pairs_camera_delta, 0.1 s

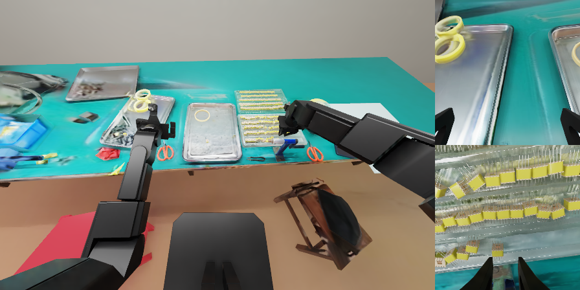R 316 -54 666, -2 50 87, 100 8 -3, 23. L -252 -95 607, -10 -47 88, 99 8 15, 99. Base. Camera 596, 2 -51 -86

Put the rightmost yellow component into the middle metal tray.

R: position x=+0 y=+5 z=+2 rotation rx=-0.5 ry=-0.1 rz=+0.0 grip=+1 | L: position x=+0 y=+0 z=+0 rotation rx=+0.0 ry=+0.0 rz=+0.0 | base forward=+0 left=+0 turn_left=+0.0
